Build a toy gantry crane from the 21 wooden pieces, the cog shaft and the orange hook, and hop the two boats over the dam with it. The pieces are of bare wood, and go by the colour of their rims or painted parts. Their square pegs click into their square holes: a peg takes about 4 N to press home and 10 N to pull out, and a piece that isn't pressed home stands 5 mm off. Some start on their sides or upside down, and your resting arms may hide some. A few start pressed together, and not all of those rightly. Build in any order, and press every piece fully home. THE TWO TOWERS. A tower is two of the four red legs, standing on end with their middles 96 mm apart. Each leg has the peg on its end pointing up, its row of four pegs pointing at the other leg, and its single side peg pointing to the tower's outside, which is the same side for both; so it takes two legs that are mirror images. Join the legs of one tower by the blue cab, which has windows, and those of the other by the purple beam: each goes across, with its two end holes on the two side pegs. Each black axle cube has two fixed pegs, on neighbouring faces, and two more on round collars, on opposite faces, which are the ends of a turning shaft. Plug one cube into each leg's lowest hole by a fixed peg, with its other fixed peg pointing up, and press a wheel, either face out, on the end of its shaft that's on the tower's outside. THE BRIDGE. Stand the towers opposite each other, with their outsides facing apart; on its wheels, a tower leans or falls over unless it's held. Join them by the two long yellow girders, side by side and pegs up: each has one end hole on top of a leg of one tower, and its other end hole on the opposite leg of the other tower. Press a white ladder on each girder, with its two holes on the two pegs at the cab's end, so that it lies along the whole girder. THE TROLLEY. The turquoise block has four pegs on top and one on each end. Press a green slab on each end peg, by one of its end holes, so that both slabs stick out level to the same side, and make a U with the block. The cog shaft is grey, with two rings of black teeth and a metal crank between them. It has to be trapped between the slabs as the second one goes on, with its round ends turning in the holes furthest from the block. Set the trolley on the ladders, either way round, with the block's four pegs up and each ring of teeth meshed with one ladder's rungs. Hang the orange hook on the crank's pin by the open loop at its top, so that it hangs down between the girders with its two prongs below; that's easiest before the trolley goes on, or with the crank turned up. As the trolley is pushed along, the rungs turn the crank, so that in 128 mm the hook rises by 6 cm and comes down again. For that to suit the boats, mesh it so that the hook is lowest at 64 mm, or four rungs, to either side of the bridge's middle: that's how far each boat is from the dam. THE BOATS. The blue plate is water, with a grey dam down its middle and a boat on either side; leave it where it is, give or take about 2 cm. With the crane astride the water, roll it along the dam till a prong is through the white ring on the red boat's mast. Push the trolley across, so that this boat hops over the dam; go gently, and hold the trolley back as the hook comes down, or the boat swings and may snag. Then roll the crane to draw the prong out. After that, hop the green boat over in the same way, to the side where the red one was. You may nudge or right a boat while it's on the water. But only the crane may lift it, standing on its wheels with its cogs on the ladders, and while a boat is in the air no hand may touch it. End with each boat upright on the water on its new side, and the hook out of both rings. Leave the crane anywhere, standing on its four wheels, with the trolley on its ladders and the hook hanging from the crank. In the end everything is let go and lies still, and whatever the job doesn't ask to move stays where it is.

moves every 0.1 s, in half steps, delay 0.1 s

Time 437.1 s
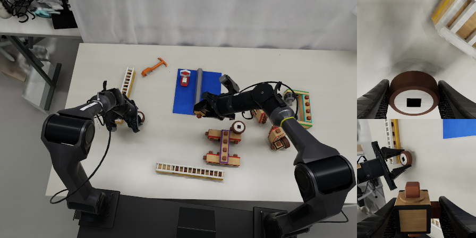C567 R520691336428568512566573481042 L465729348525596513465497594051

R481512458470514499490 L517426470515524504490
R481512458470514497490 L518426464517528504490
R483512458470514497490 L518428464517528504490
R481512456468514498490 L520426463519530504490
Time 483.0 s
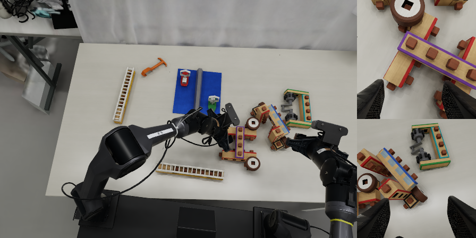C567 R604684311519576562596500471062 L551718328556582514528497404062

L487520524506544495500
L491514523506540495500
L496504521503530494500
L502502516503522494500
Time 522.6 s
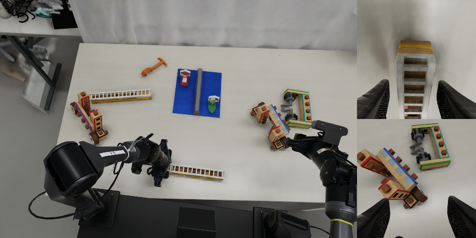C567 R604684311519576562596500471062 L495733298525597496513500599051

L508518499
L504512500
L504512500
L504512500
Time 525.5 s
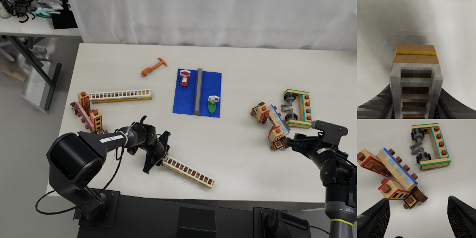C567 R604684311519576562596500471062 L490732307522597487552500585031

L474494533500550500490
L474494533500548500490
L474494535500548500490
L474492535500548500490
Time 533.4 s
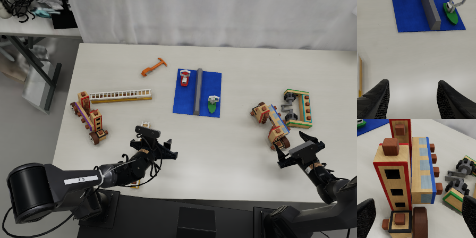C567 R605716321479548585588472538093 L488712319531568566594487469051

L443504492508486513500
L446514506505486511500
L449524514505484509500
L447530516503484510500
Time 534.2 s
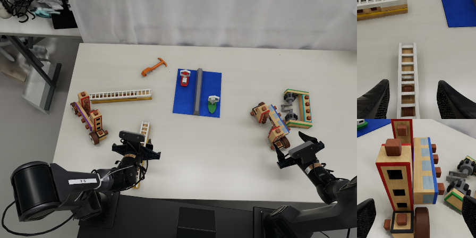C567 R604716321478548585588472538093 L471719322511568573598503482051

L497524512496496496500
L499522510496496496500
L501520508496496496500
L503520506494496497500
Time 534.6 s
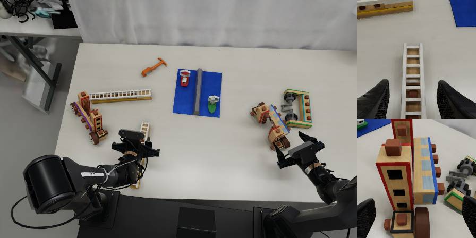C567 R604716321478548585588472538093 L470722324510568572599502484051

L503518506496498496500
L503518506496498496500
L504512504
L504508500
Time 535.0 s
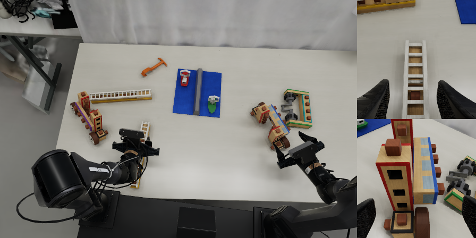C567 R604716321478548585588472538093 L470724325509569571599502485051

L504504500
L504502500
L504502500
L504502498
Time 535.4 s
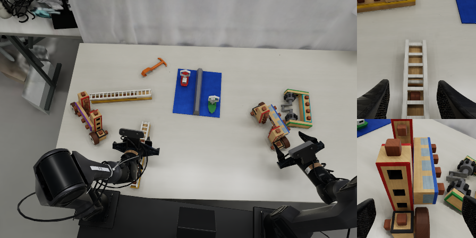C567 R604716321478548585588472538093 L470725325509569571599502485051

L504502498
L504502500
hold
hold
hold
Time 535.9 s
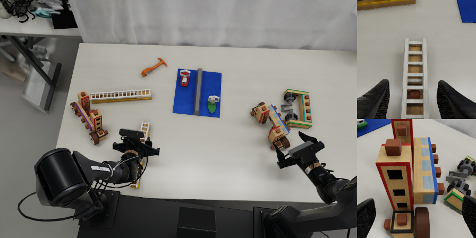C567 R604716321478548585588472538093 L470725325509570571599501486051

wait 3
R496510517 L502512514
R491518529 L505524524
R494520537 L507526529
R503512528 L505514524
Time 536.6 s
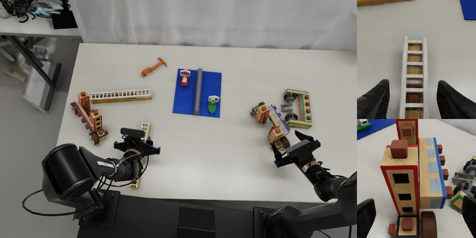C567 R601719324476548584588475540093 L471729327509572569599501486051

R509510527502504496500 L505508524
R507510525 L503508524
R507510525 L503508524
R507508523 L502506522
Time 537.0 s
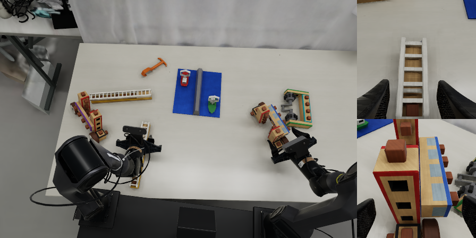C567 R601720327477548584589475539093 L471732330509572569599501486051

R508504517 L502502516
R508504517 L502502516
R508506519 L502502518
R508504519 L500500516
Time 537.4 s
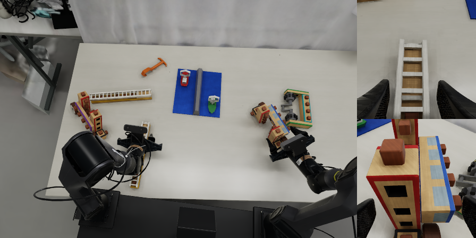C567 R600722329477549584589475539093 L472733332509572569599501486051

R508502515 L500498514
R510500513 L499498510
R509500511 L501496510
R509498511 L501494508
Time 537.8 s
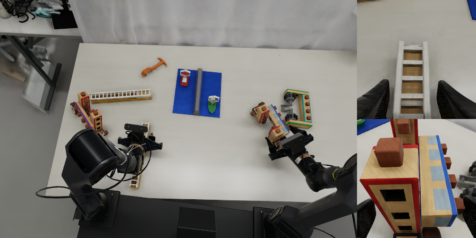C567 R600722330477549584589475539093 L472734333509572569599501486051

R509498509504502496460 L499494508504498498460
R509498509504502496460 L499494506504498500460
R509500507502502498460 L499494506504498500463
R506502503500500498460 L499494506502500500470
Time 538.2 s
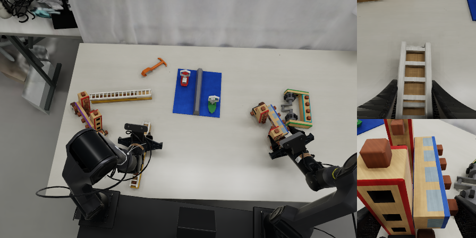C567 R601722331478548585589474538074 L472734333509571569599500486031

R504502504500500498460 L501494506502500500470
R504502504500500498460 L500494504502500500470
R504502504 L500496504
R504502502 L500496502
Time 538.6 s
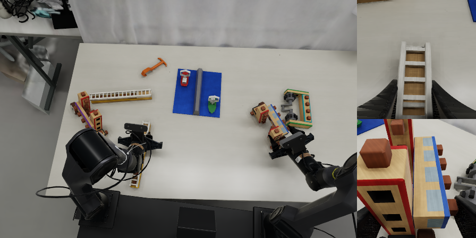C567 R601722331478548585589473538074 L472734333509571570599500487031

R504502502 L500496502
L500496502
hold
hold
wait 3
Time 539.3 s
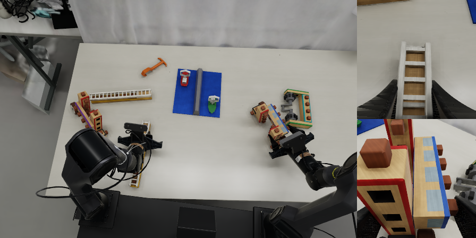C567 R601722331478548585589473538074 L472734334509571570599500487031

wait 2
R494478499500502500490 L500488498
R488454497500504502490 L500476498
R465444494499512506490 L498472496
R437438491502518516490 L497474494
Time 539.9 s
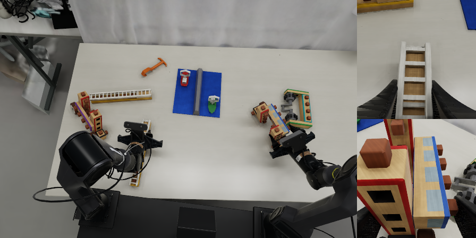C567 R601720331480551584588472538074 L472730334510569571599500486031

R433440494508518517490 L497482492
R433442494510522519490 L497492494
R431442492510526521490 L499502494
R431444492510528521490 L499506494
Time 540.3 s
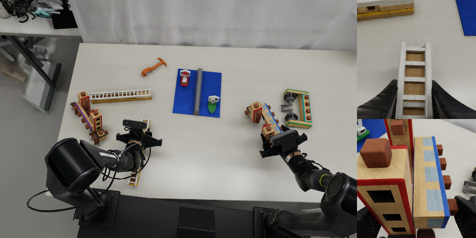C567 R588714328486553584593477530074 L472726334510570571599501486031

R437446491513526523490 L499506494
R443454494512524521490 L499506494
R445460496512522519490 L499506494
R447472496512522519490 L500504496
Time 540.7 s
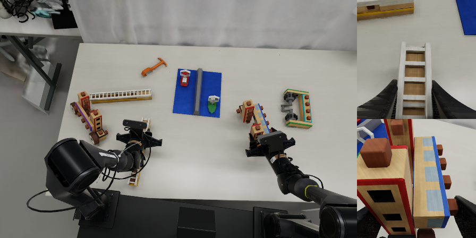C567 R576711326492553585597485519074 L472727334510570571599501486031

R449482496512524517490 L500504496
R451488498512526517490
R452492499514526515490
R448490504514528515490
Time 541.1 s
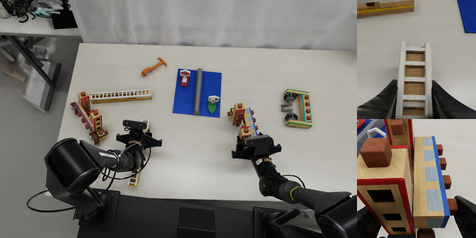C567 R566715322497555583599492509074 L472727334510571570599500486031

R449486508516526514490
R457484507518524514490
R473480509517518512490
R483482510517516510490
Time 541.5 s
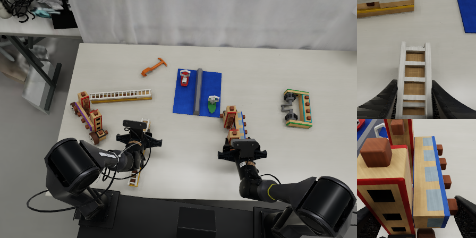C567 R557718321503555584600495499074 L472727334510571570599500486031

R487486510515514510490
R487488510515512508490
R489486511515510508490
R491484511515508508490
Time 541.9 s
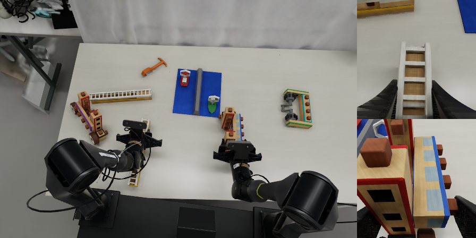C567 R556720321507554584600497493074 L472727334510571570599500486031

R491488509513506509490
R489490507513506509490
R487492506511506507490
R489492505509504507490
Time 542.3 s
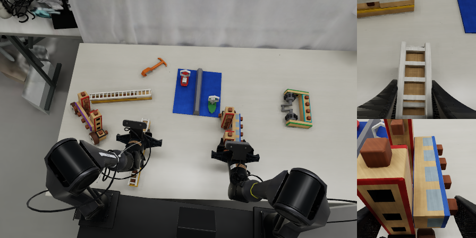C567 R555721321510551585599498490074 L472727334510571570599500486031

R491490505507502507490
R492488503507500507490
R492488503507500505490
R492488503507498505490
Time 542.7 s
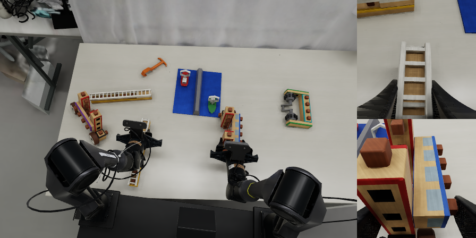C567 R554721322510551586599499489074 L472727334510571570599500486031

R494488503507498505490
R496488504507500505490
R498488504
R502490504
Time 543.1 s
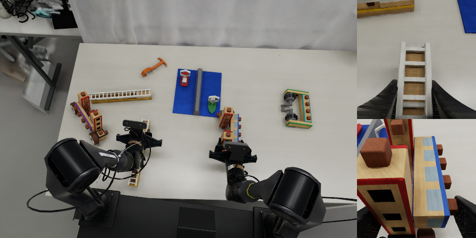C567 R553721321508551586599501490074 L472727334510571570599500486031

R504490504
R504490504
R504492504
R504496502
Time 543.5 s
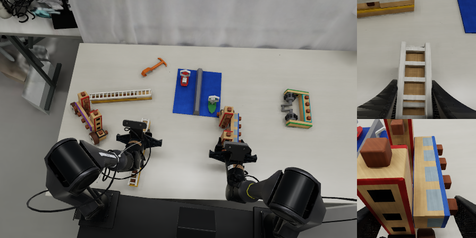C567 R553720322509549587599502489074 L472727334510571570599500486031

hold
hold
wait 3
R498504500500498500490
R498508498
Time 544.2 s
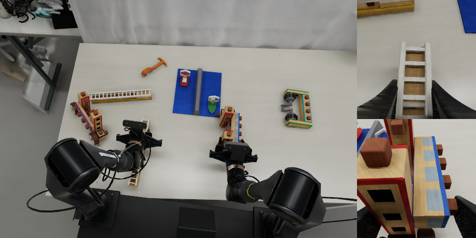C567 R553720322509549587599501489074 L472727334510571570599500486031

R498508498
R500510498
R502512500
R502512500
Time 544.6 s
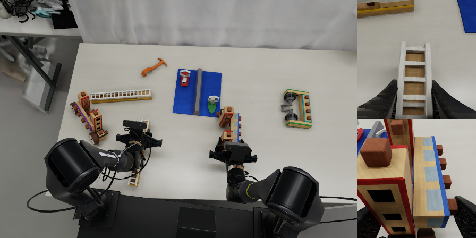C567 R553720322508548587599502490074 L472727334510571570599500486031

R502510500
R502506500
R502504498
R502504498
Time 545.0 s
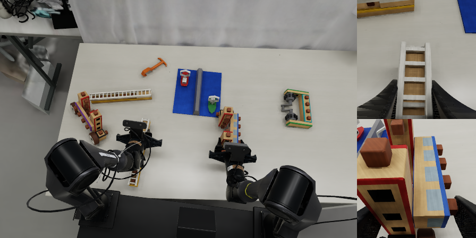C567 R553721322508548587600502490074 L472727334510571570599500486031

R502504500
R502504500
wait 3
L529490507498510498490
L558480514495518494490
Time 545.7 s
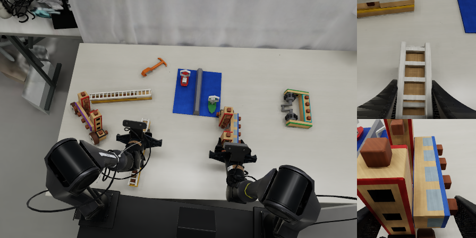C567 R553721322508548587600502490074 L472727333510571570599500486031

L581472519493524491490
L587460520495528491490
L585454519497530490490
L582452517497530490490
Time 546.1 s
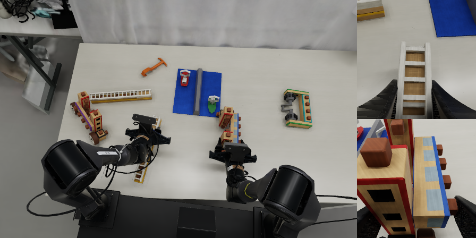C567 R553721322508548587600502490074 L485723336523573564596494472031

L590438516499536490490
L598422515503544490490
L600408511507548489490
L595400507509550491490
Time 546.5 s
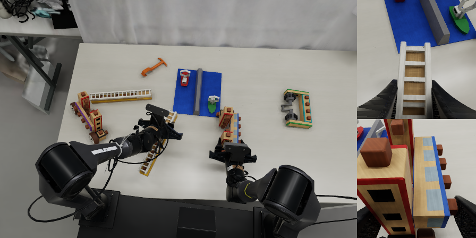C567 R553721322508548587600502490074 L500713338540572557588487454031

L587396502511550493490
L578394499513550494490
L574406500514550496490
L575416502512548499490
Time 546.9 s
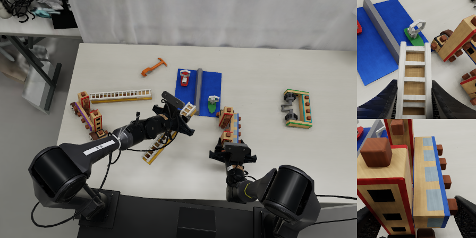C567 R553721322508548587600502490074 L514698338557567547571487431031

L577436507508548501490
L578460513505548506490
L572480514507550509490
L568488514507550511490
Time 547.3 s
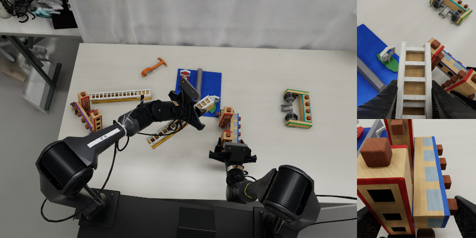C567 R553721322508548587600502490074 L525690340567566535555489417031

L562490513507550511490
L558490514507550509490
L550492510509550509490
L543496509511550509490
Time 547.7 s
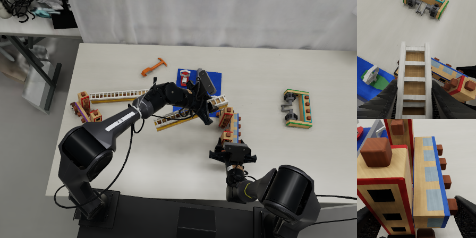C567 R553721322508548587600502490074 L536689343571568518531493405031

L535500508511550507490
L529502507511548507490
L517500504507534505490
L508504501504524504490
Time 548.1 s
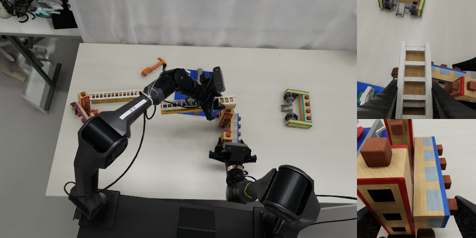C567 R553721322508548587600502490074 L543690344572570503506498400031

L504508502504518502490
L504512502504516502490
L504512504504516502490
L506510501504514502490
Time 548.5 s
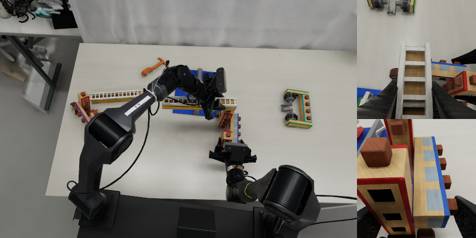C567 R553721322508548587600502490074 L544693345570571497496500400031

L504508504504514500490
L502502502502510500490
L502498500502508500490
L502492500
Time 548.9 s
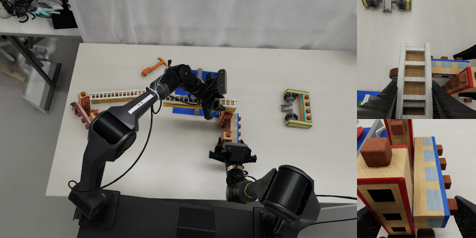C567 R553721322508548587600502490074 L544695345570572495492501400031

L502490500
L500492500
L500494500
L500494500
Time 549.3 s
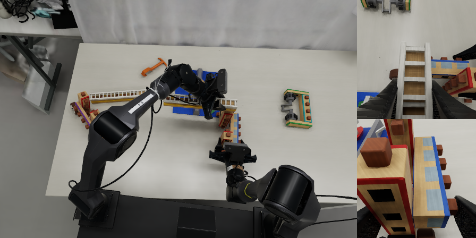C567 R553721322508548587600502490074 L544694345570571494491501400031

L500496500
hold
hold
hold
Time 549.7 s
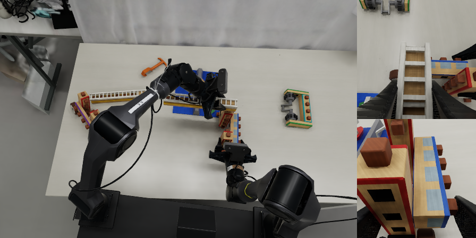C567 R553721322508548587600502490074 L544694345570571494490501401031

L498500500
L496502498
L496506498
L498508498
L500508498
L500510498
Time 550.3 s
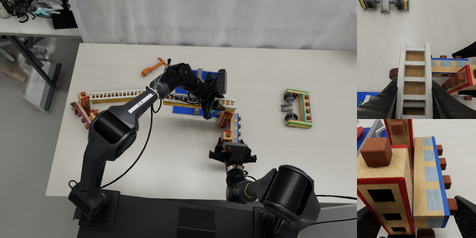C567 R553721322508548587600502490074 L544695345569572493489502401031

L500508498
L500506498
L500506500
L500506500
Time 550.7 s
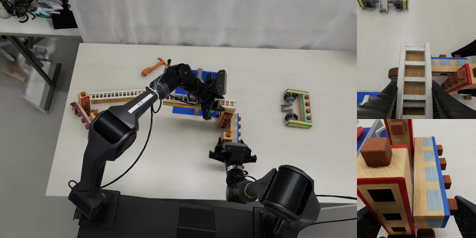C567 R553721322508548587600502490074 L544695345569572493488501401031

L500504500
hold
hold
hold
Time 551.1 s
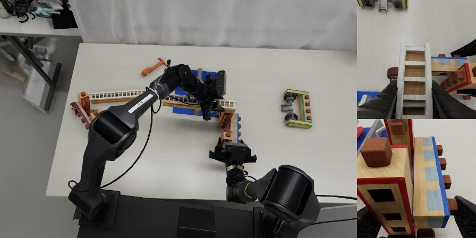C567 R553721322508548587600502490074 L544696344569572493489501401031

hold
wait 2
L502502500
L502504502500500498490
L502506502
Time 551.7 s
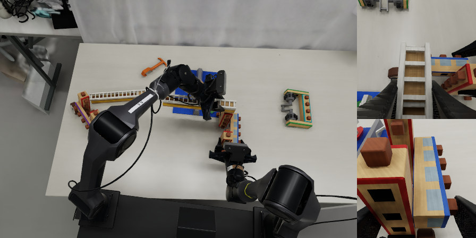C567 R553721322508548587600502490074 L544696345570571493489501401031

L500508500
L500508500
L500508500
L500508500
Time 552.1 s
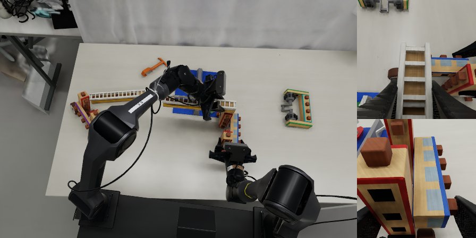C567 R553721322508548587600502490074 L544696345570571493489501401031

L500508500
L500512500
L500514500
L500512500
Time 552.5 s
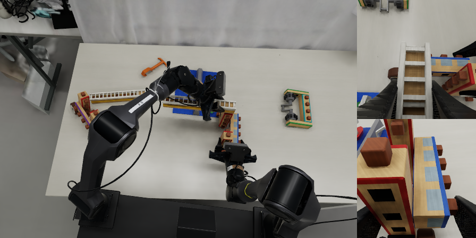C567 R553721322508548587599502490074 L544697345570571493490501401031

L500510500
L500506500
hold
hold
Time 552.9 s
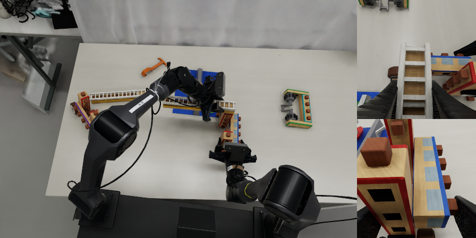C567 R553721322508548587599502490074 L544698345570571493489501401031

hold
L500506500
L500512500
L500522498496500502490
L498530496494500505490
L495536494495500507490
L495536494495500509490
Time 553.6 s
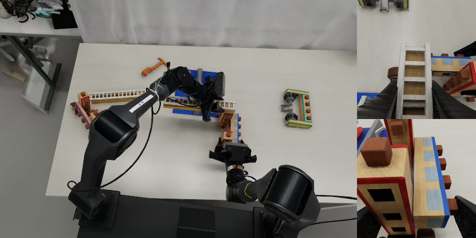C567 R553721322508548587599502490074 L544699345571570493490501401031

L495540494495500509490
L493546493493500509490
L493550493493500511490
L491554493493502513490
L491554493493502513490
L491550493493500511490
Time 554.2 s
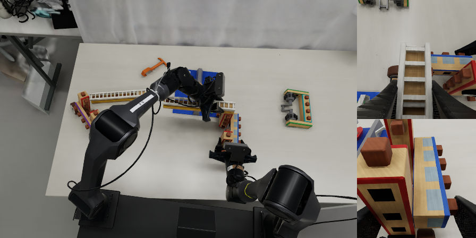C567 R553721322508548587599502490074 L544700345571570493490500401031

L491550493493500511490
L491550493493500511490
L491550493493500511490
L491550493493500511490
L491548493493500511490
L491548493493500511490
L491548493493500511490
L491548493493500511490
L491548493493500511490
L491548493493500511490
L491548493493500511490
L491548493493500511490
L491548493493500511490
L491548493493500511490
L500500500500500500490
hold
L500506500
L500506498
L500506498500500502521
L500506498500500502521
L500506498500500502517
hold
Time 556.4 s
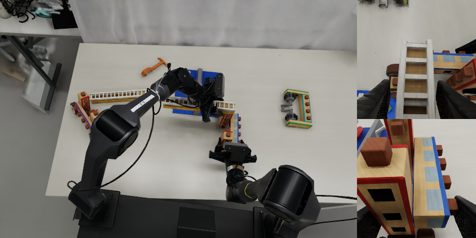C567 R553721322508548587599502490074 L544702345570571492490499401051

L500488500
L502488500
L502488500
L502488500
